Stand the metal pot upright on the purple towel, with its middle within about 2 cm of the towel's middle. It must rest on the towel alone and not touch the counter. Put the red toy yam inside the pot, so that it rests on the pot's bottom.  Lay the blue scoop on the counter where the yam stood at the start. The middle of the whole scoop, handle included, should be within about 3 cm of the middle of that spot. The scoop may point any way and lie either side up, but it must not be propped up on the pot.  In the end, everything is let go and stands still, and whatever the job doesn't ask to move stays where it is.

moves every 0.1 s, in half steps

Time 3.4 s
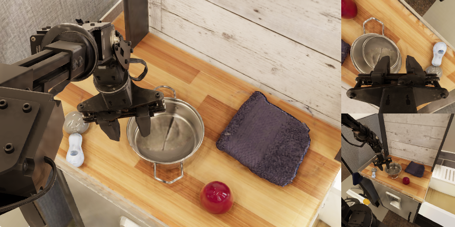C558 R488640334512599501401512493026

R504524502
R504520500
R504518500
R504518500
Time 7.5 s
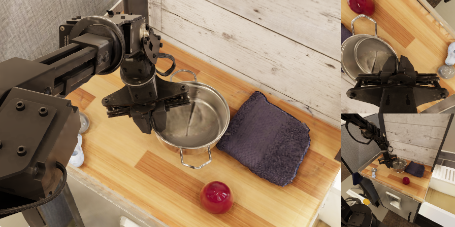C558 R497637334512599501401512490006

R575496489498508500495
R573498489498506500495
R573504489498506500495
R569506490496506500495
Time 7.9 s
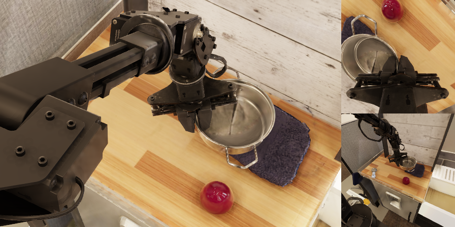C558 R510635333513599502401513492006

R561508488496506502495
R545508490
R527520492
R515530493
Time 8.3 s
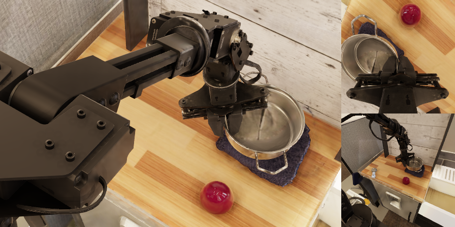C558 R517636332512599501401512493006

R511534493
R512530495
R509528493
R507526493
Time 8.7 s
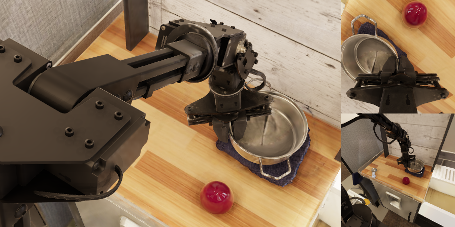C558 R519640333512599501401512494006

R507524493
R507524493
R507522493
R505518493
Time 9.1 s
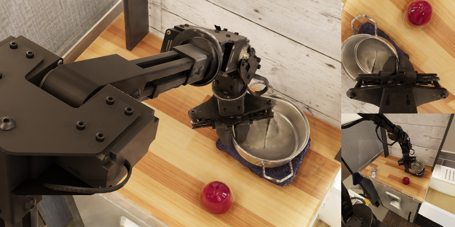C558 R520642333513599501401513494006

R503514494
R501510494
R501510494
R501510494
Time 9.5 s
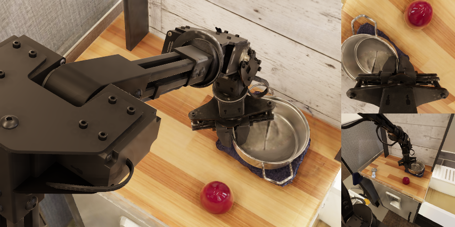C558 R520643332512599501401512494006

R502508496
R502504496
hold
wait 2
R500498500500500500540
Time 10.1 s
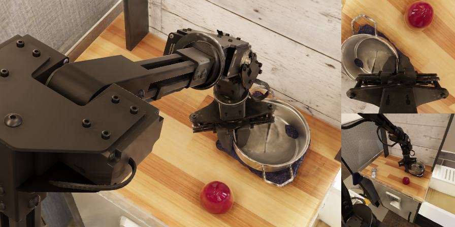C558 R520643332512599501401512494006

R500496500500500500540
R500488500500500500535
R500484498498500500515
R500454504500500498500
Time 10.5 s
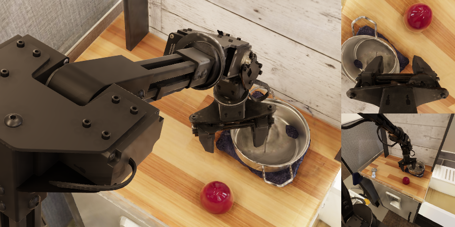C558 R520643331511599498401511494049

R499424508
R493438485506506501500
R484470457505510508500
R482490451501510510500
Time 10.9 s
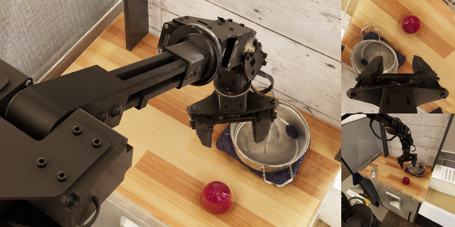C558 R519634328510600500400510497049

R488498455501510508500
R487502463501510506500
R489504469501508506500
R492502477503506506500
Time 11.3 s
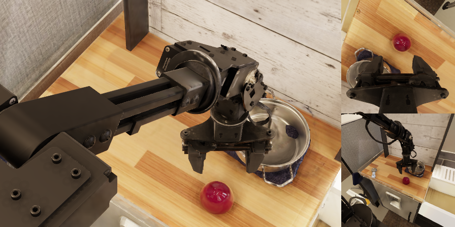C558 R516636319503600497400503504049

R494500480502506504500
R495498484
R495498488502504502500
R495498488
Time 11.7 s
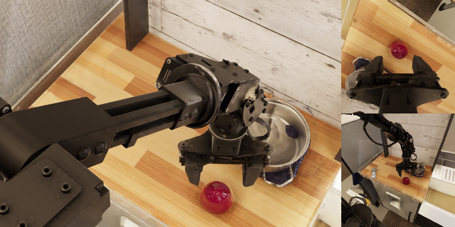C558 R515637316501600497400501506049

R497498486502504502500
R495498488
R498496496
R498494500
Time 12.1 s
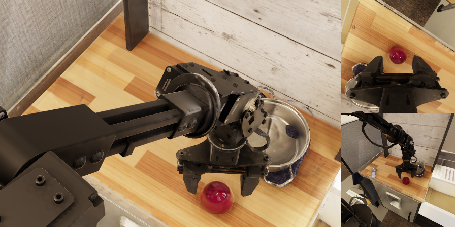C558 R514638314500600497400500507049

R500494504
R500494502
R498496502
R500494502
R500496502
hold
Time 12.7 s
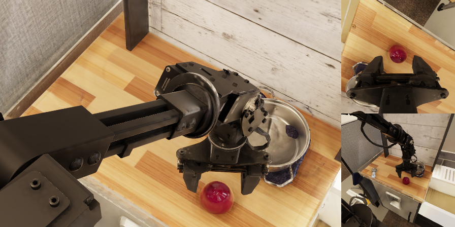C558 R515637314500600498400500508049

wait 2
R500518500
R500532500
R496538498
R496536496
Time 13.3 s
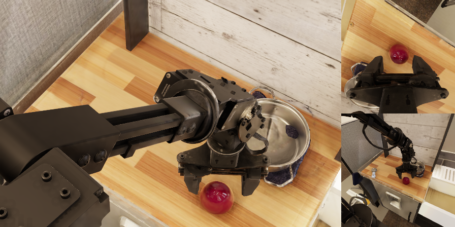C558 R515640315502600501400502508049

R495530494
R496526496
R498524496
R498524496
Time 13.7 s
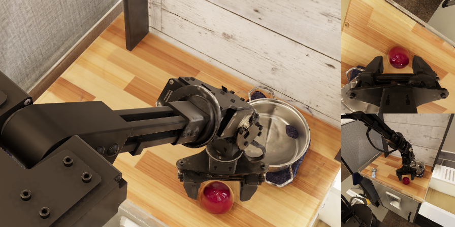C558 R515644315502600500400502507049

R496524496
R496524496
R498516496
R495512494
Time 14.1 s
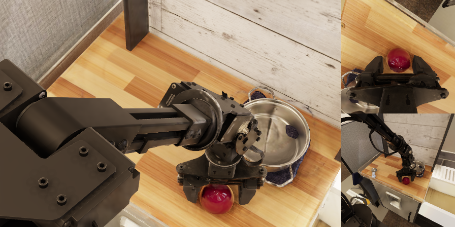C558 R515646315502600500400502507049

R498508496
R498508496
R498508496
R498508496
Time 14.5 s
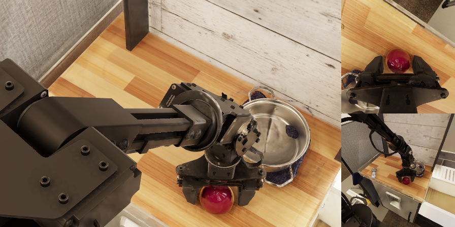C558 R515647314501600500400501507049

R498504498
hold
hold
hold
R500500500500500502477
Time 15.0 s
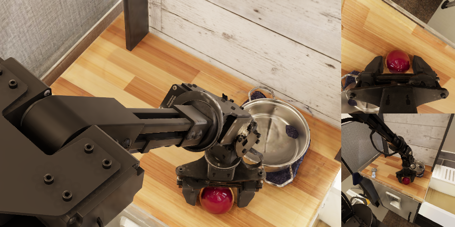C558 R514647314501600499400501507044

R500500500500500502477
R500500500500502500486
R500500500500502500488
R500500500500500500488
R500500500500500500488
R500472504
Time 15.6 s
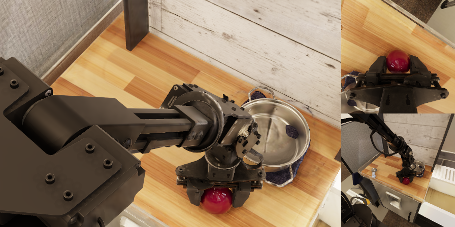C558 R514647314499600499400500507038

R503442508500498498490
R514426519
R531416537505498493490
R544448548506500495490
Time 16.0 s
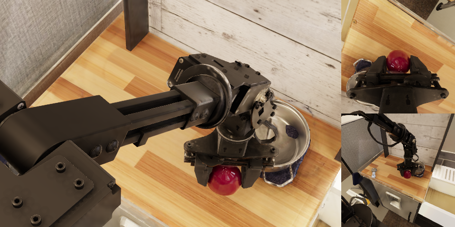C558 R516637316498600497400498508038

R549478554
R546496548
R527504528
R520504522
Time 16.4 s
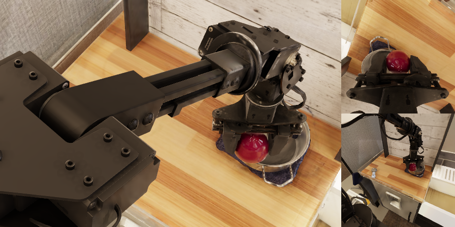C558 R525634325500600500400500507038

R522500524
R522500526
R518500520
R516500517
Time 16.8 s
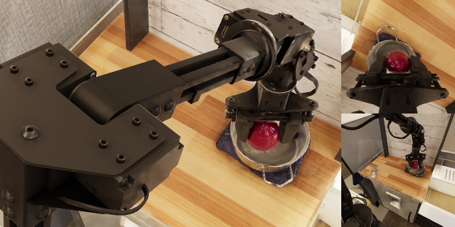C558 R529634329501600499400501507038

R513500513
R511500513
R511498513
R511498511
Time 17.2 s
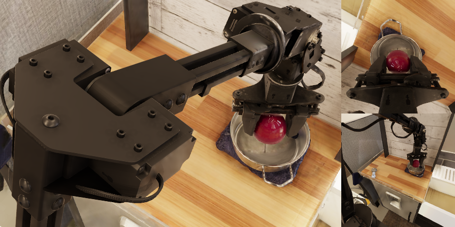C558 R531635332501600499400501507038

R509498509
R507498505
R502498502
hold
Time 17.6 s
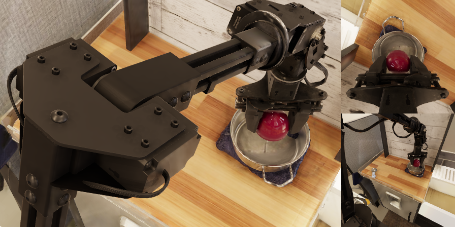C558 R531635333501600499400501507038

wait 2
R500514500
R500528500
R498534500
R498528500
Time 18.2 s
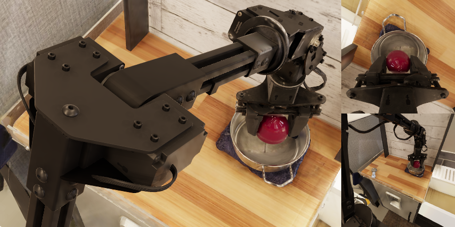C558 R532638333501600500400501507038

R496524498
R498520500
R498520500
R496518500500500498490
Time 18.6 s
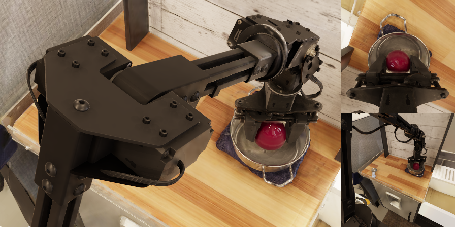C558 R532642333501600499400501507038

R496518500
R496514500
R496510500
R498506498
